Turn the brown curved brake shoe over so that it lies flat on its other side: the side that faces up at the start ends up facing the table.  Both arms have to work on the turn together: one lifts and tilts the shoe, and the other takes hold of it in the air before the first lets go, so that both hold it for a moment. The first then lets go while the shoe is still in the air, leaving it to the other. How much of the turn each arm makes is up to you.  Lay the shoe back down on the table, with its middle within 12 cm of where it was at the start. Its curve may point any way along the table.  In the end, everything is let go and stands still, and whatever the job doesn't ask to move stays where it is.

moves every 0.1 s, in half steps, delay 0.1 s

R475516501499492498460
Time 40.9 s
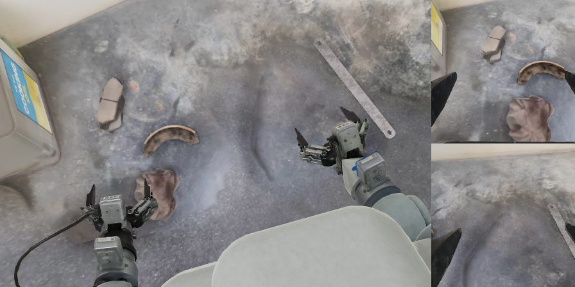C580 R550804318466558574590500543102e617729189 L451808287492560580599498512101e463728143

R450534501497484495460
R437540501497482497468
R435542501495480496487
R434542500495476495500
R435538503495476495500
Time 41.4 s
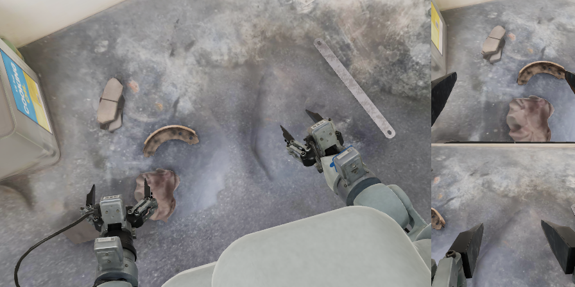C580 R537812318458562566584498555061e617736197 L451808287492560580599498512101e463728143

R435538501495476495500
R435538503496476493500
R435540501496476493500
R435538503495476495500
R435540501495476495500
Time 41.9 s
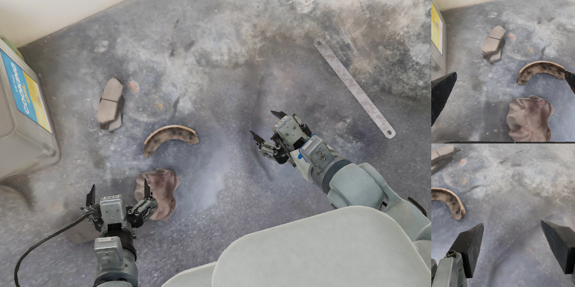C580 R521822319449567554570496571061e616746211 L451808287492560580599498512101e463728143

R439538504497476495500
R437540501495476495500
R439542502496476493500
R439540504496478493500
R437542501495478495500
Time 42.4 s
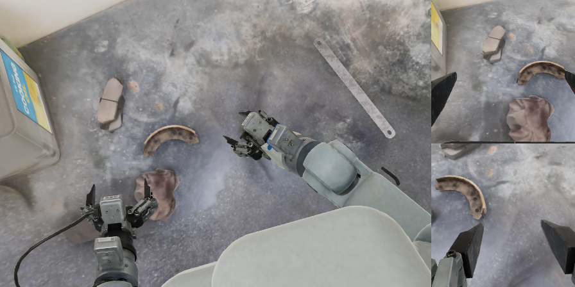C580 R504833319442572538552496585061e611755229 L451808287492560580599498512101e463728143

R437542501495476495500
R441544502496476493500
R447542504496478493500
R454538502495480495500
R464534502497484495500
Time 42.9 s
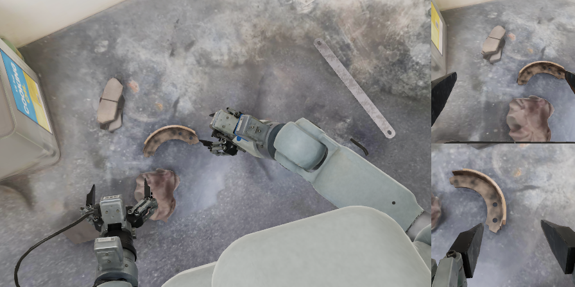C580 R490843319440576523534498594061e604760245 L451808287492560580599498512101e463728143

R472528503499486496500
R479520500499490498500
R483516502499490498500
R485516500497488497500
R487514501497488497500
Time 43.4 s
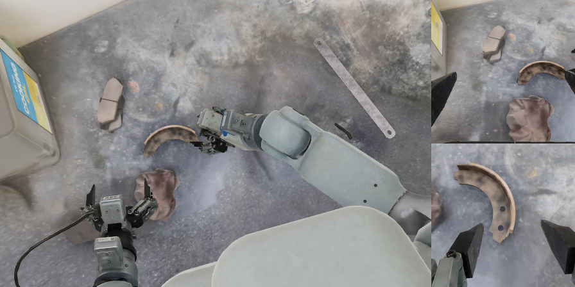C580 R485848319440579515524499597061e599761253 L451808287492560580599498512101e463728143

R491512504499490498500
R490512499499490498500
R490514499499490498500
R489510501499490498500
R496506501
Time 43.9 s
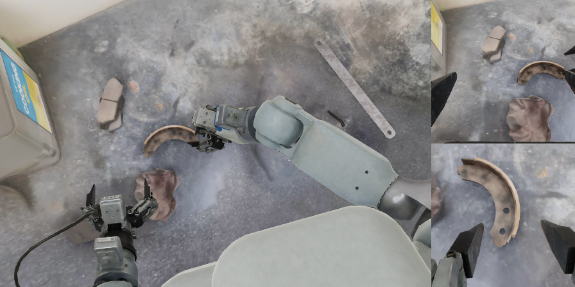C580 R484851319441580510516500599061e596761259 L451808287492560580599498512101e463728143

hold
hold
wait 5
R485514500
R477524500
R477528500501500502500
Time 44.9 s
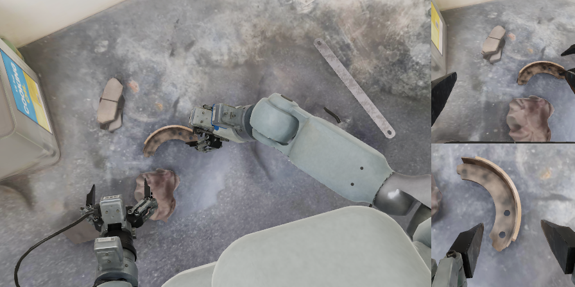C580 R481853319441580508514500599061e594761261 L451808287492560580599498512101e463728143

R487520501
R492518500
R489514501
R489514503
R491514502e493498517
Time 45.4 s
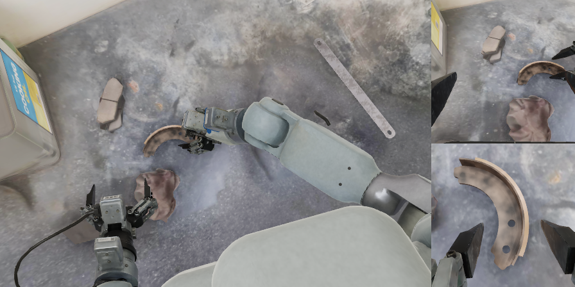C580 R477858319440579509514500599061e589762262 L451808287492560580599498512101e463728143

R491512502e495496519
R494512500
R498512501
R496506501500500500460
R499502502500500500460
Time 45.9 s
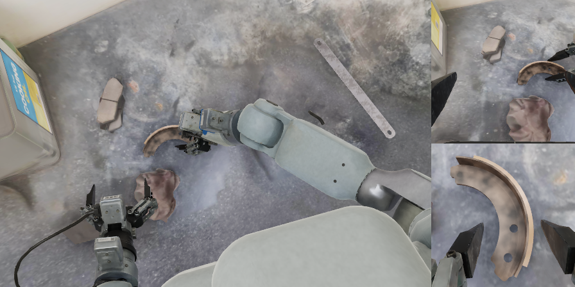C580 R475860319440580509514500599051e588762264 L451808287492560580599498512101e463728143

R499500502500500500460
R500500500500500500469
R500500500500500500470
R500500500500500500470
hold
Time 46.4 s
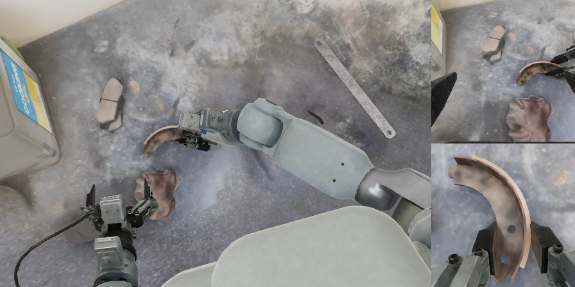C580 R475860319440580509514500599032e588762264 L451808287492560580599498512101e463728143

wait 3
R502480501498502501490 L511498505502502494460
R502460499496504501490 L522496510505506489460
R502444499489508509490 L525496513509508484468
R501438498481512516490 L524498511508510479487e463500504
R511444499476516518490 L525498509508510477500e461500506
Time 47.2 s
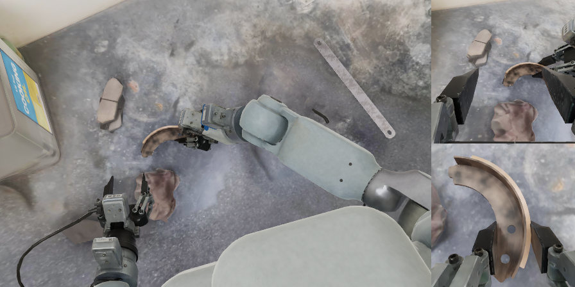C580 R476852317437577505519509598032e592761262 L458807289504556583599485506061e461728144

R511444497474518520490 L522498510508510479500
R516446494474520520490 L525500509508510479500
R519446493474520520490e536494477 L522498510510510478500
R522448489472520519490e537492477 L523500508508510477500
R524452490474518518490 L523502508508510479500
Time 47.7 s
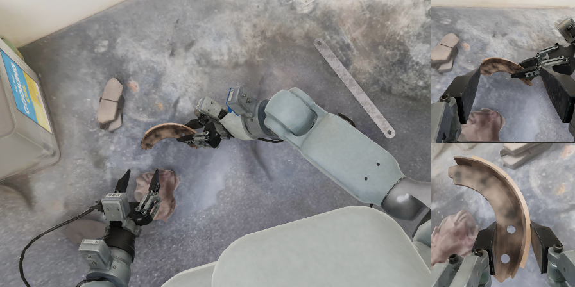C580 R479839315424565498530537588032e598761255 L465806291523546586593464495060e454730146

R521450485474518520490 L524498511510510480500
R523450484472518519490 L525500509508510477500
R525452484472518519490 L525502509508510477500
R527452487474518520490 L525502509508510477500
R527452485474520520490e534486466 L526502509508510477500
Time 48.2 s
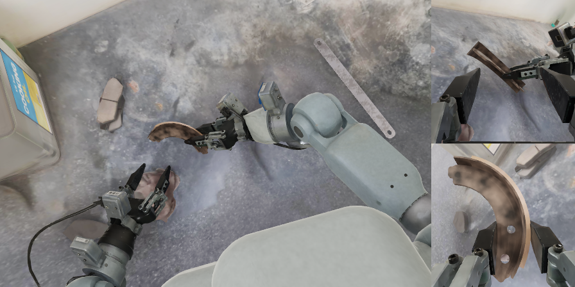C580 R484827310414550497534563570032e605759246 L472804294539532586583447483060e451734151

R527454485472520519490e538484469 L526500511508510479500
R528456483472516519490 L526500511508510479500
R526454480472516519490 L525498513508510477500
R527456485474518520490 L523500513508510477500
R523456484474520520490e534480468 L523500515508510477500
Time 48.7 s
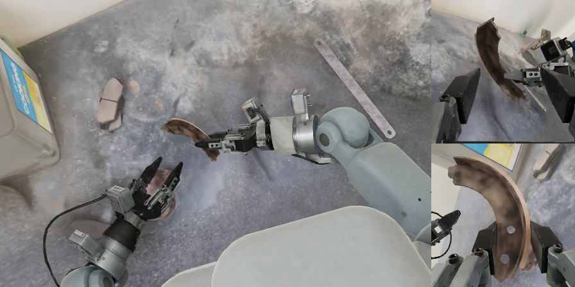C580 R491816306406534501530584546032e611756237 L479803296552516584568433470060e449741158

R521458485472520519490e540476476 L525500515508508477500
R522462481474514518490 L524500517508508477500
R513476485484508512490 L516502511506506487500
R510478492484512512490 L513502512506506487500
R510470494477516516490e527482493 L519496514507508481500
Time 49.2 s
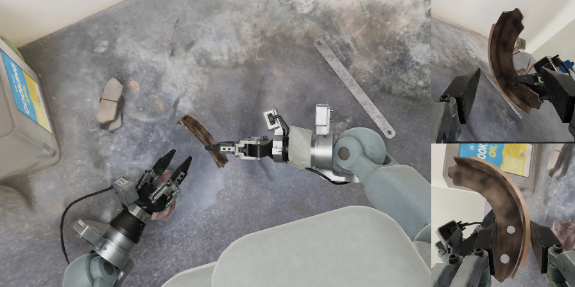C580 R495809303403522507524594525032e616753231 L484802299559502581555426462060e449747166

R508482494482510512490e536480512 L513500512504506487500
R505492491485508510490 L508502508504506485500
R502486494477514516490 L509498507508508479500
R505486495474516520490e511492491 L509502511508510479500
R507488496474516518490e519488499 L508502510508510479500
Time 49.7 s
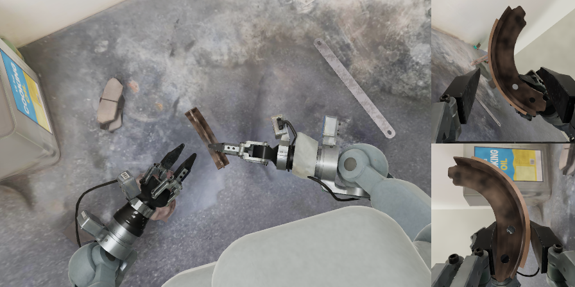C580 R496804302402511516512599504032e619750228 L487800301564487576539421453060e449753174

R506490493480512513490 L507502512507508483500
R503488490482510512490 L509504513504506487500
R504484493489508509490e521488508 L509500511503504490500
R505482497494504507490e530484521 L509498511502502494500e484504520
R502488494 L504500507e483500510
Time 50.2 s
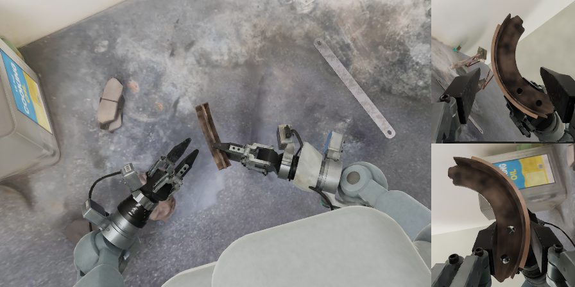C580 R498802301403504526501599488032e622748227 L489800303565475572526419448060e450757184

R496490499 L504502501
R498492501
R499492502
R499492502
R499492502
R499494502
R499494502
R501496502
R501496502
R499496502
R499496502
R499496502
R499496502
R499496502
R499496502
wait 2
L513498514498498499500
L522494525
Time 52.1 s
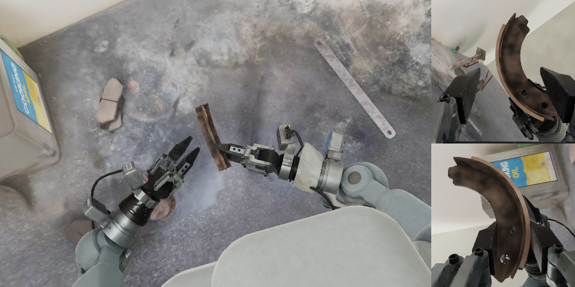C580 R497801300403504525500599487032e624747229 L490800305565475572526418448060e448757185

L527488524498498499500
L518492517
L515492513e490500506
L514498510e488500507
L513496512
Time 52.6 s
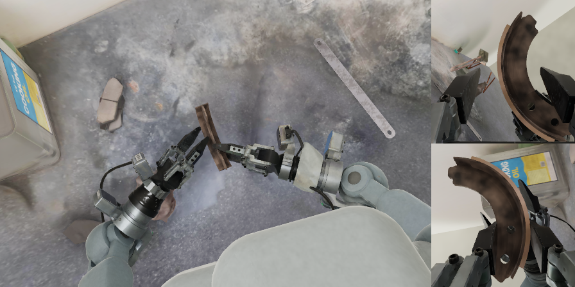C580 R497801300403504525500599487032e624747229 L495799309564476573527418450060e449758186

L511494513
L511494513
L511494511
L510496509
L505498505500500500460
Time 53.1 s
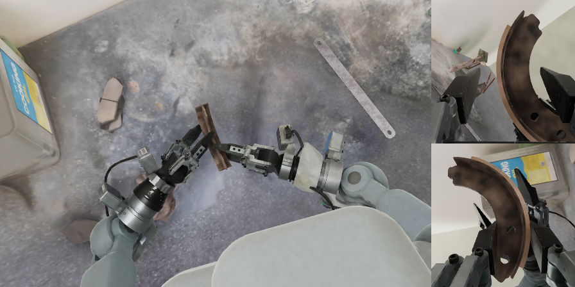C580 R497801300403504525500599487032e624747229 L497798312564476573527418449060e449758187

L501498502500500500460e491498504
L500498500500500500460e491498502
L499500502500500500469
L498502501500500500470
L498502501500500500470
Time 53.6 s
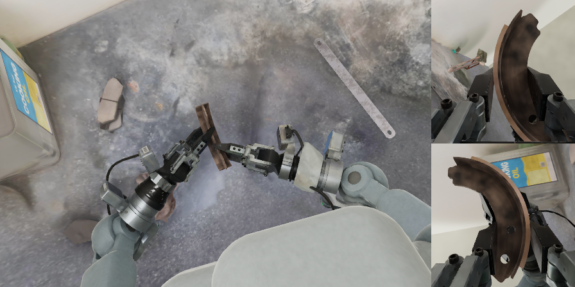C580 R497801301403504525500599487032e624747229 L498797312565476572526418449031e448758188

hold
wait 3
R501500498500500500530
R501500498500500500530
R500500500500500500526
R502508499499500498509 L502494501
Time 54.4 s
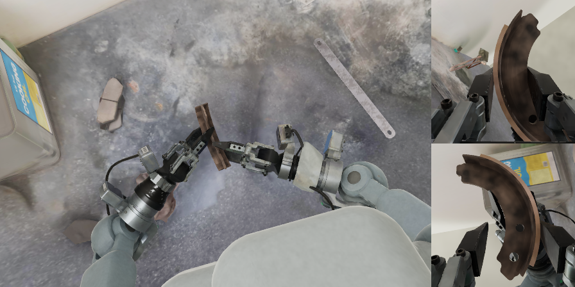C580 R497800301403502525499599488055e624747229 L497798312564477573527418450031e448758188

R502508499 L502494501
R502508499 L502494501
R504510499 L502496501
R504512499
R524510494
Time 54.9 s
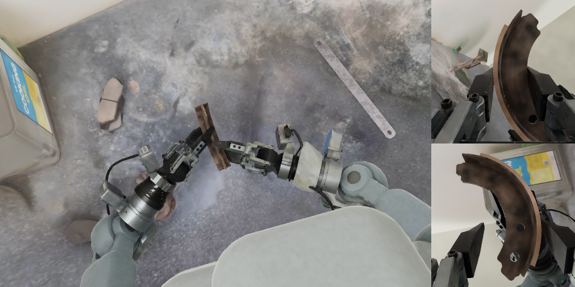C580 R497799301403502525499599488060e625746229 L498798312565476573527418450031e448758188

R544508489
R554508486 L495510496497500510490
R552506485e547462517 L489524495495502519490
R552502485e549460524 L480538497490502528490
R550504483 L477548502488502534490
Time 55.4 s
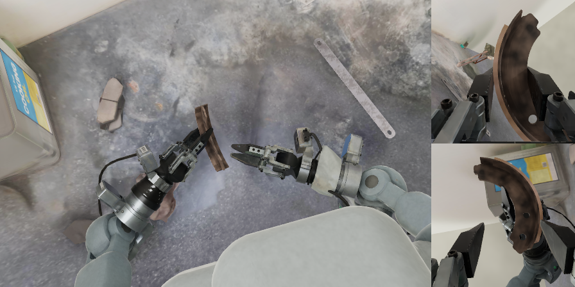C580 R509798298403502525499599488060e632740229 L496803312568488573537420453031e444757187

R547500482 L473552507488502536490
R547502486 L470558512488502536490
R531504494 L481534507492502521490
R531502494e524474517 L482534512494502521490
R538498492e531464521 L477554516490504530490
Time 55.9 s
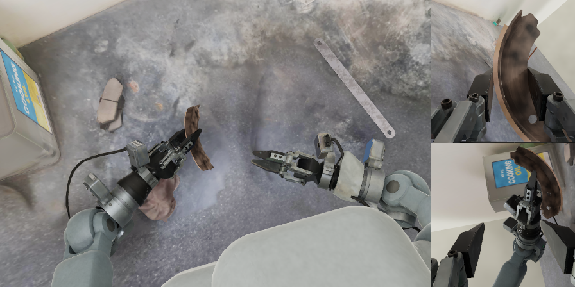C580 R517796296403502525499599488060e639733231 L490816314569513571556428459031e437754187

R528506487 L478536513492502523490
R522506487 L479532515494502521490
R525502490 L479554515490504530490
R520506495 L482540514492502521490
R515506498 L483536516494502521490
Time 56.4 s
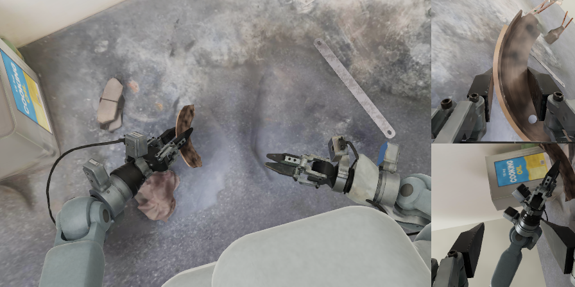C580 R523795294403502525499599487060e644727234 L484827318565533568570439463031e433753190

R515504498e511486513 L479558515490502530490
R513508499e510488515 L484538512494502523490
R510508494 L486536515494502523490
R512506495 L482558514489502532490
R516506496 L483554516488502536490
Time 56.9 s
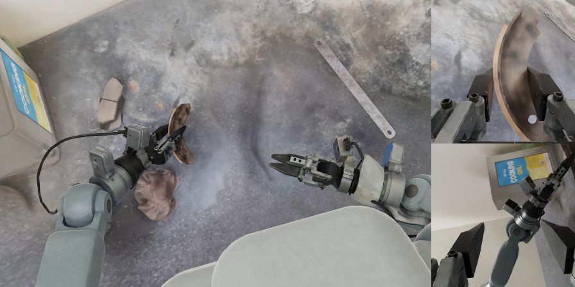C580 R525794293403502525499599487060e645725235 L478841321554556563584457466031e432754195

R518506497 L490544512488504536490
R517506498 L495538511488504534490
R517508498 L497536512489504532490
R513508499 L502520507495502519490
R508510500 L500518506494502523490
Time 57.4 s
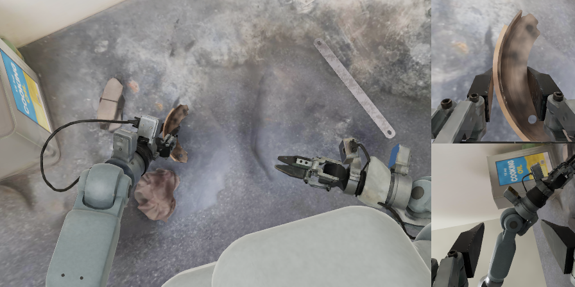C580 R528793292403502525499599487060e647723236 L476851323538574555592478467031e433756201

R506510500 L495526503489502532490
R506510500e503496511 L507510506495502519490
R506510502e503496511 L509504507496502515490
R502510499 L494512500491502525490
R504510499 L503510503496502515490
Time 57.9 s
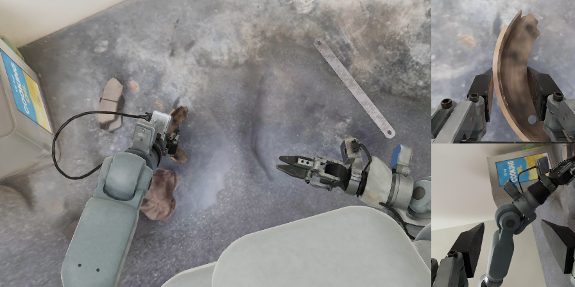C580 R528793292403502525499599487060e647722237 L474856323521585549594495467031e435758205

R504510499 L509508507500502506490e493498517
R504510499 L496514499e486494515
R504510499 L496516499
R504510499 L496516499
R502508499 L496516499
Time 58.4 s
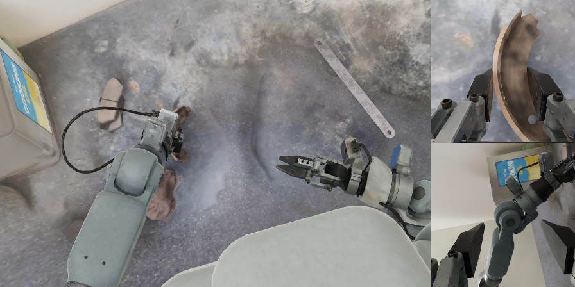C580 R528793292403503525499599487060e647722237 L475858324517586548594500466031e435758209

R502504501 L498510499
R502502501
hold
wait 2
L500500500500500500530
L499500502500500500530
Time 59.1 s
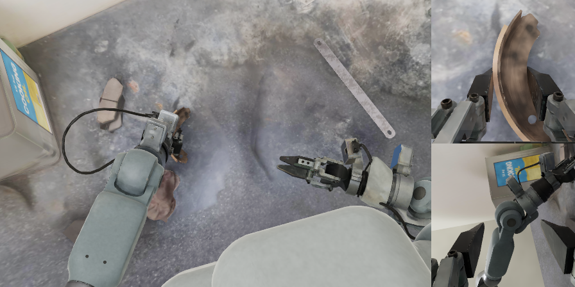C580 R529794292403503525500599487060e647722237 L475860324517586548594500466033e436758209

L500500500500500500526
L499500498500500500509
L499502496
L499504496
L497504495
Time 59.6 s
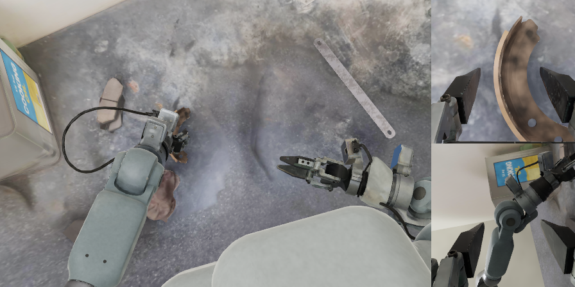C580 R529794292403503525500599487060e647722237 L475859325517586549594500466060e435758208

L498504493
L494482484
L491462473
L488442468505500497500
L491434466512500495500
L491434466516500494500
L493436465516500494500e455460444
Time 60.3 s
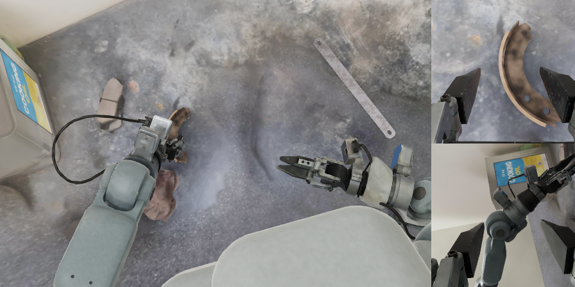C580 R529794292403504525500599487060e647722237 L473845319520581555594500466060e429754199

L496464476507500496500e467472470
L500492485
L506502493
L502504492
L502504492
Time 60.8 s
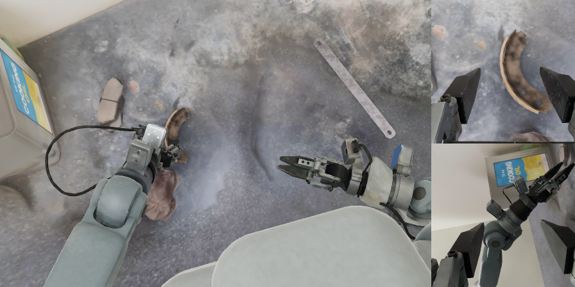C580 R529794292403504525500599487060e647722237 L472840317521579558594500466060e425750194

L502506492
L502506492
L502504494
L499504496
L499504496
L499504496
L499502496
L499502496
hold
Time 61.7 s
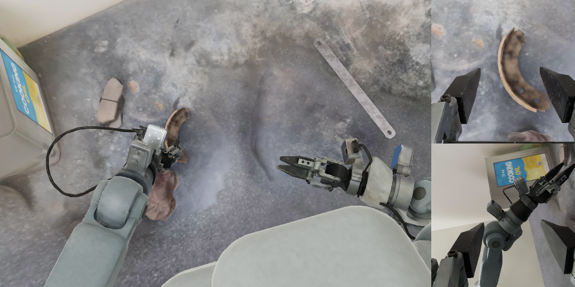C580 R529794292403504525500599487060e647722237 L472841316521579558594500466060e425750193

hold
hold
hold
hold
hold
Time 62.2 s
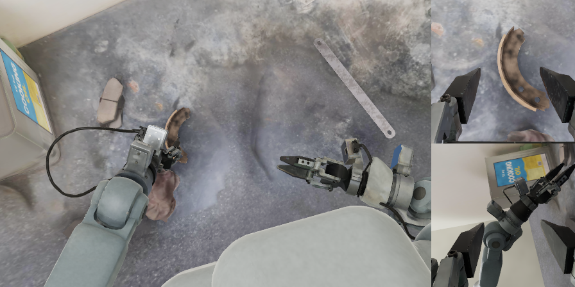C580 R529794292403504525500599487060e647722237 L472841316521579558594500466060e425750193

hold
hold
hold
hold
hold
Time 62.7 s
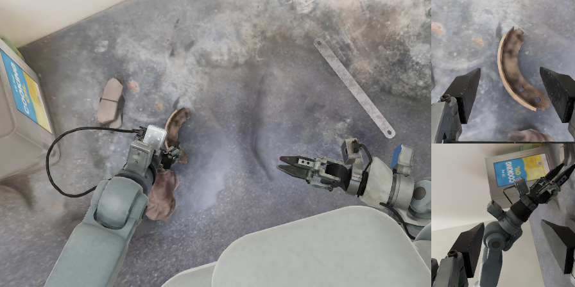C580 R529794292403504525500599487060e647722237 L472841316521579558594500466060e425750193

hold
hold
hold
hold
hold
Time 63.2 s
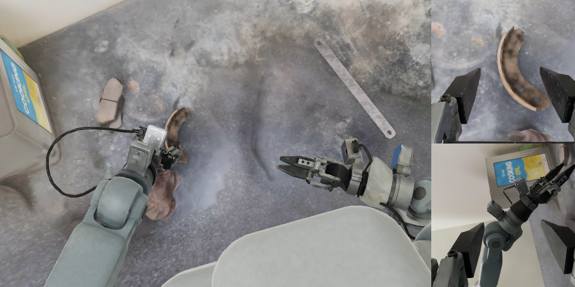C580 R529794292403504525500599487060e647722237 L472841316521579558594500466060e425750193

done
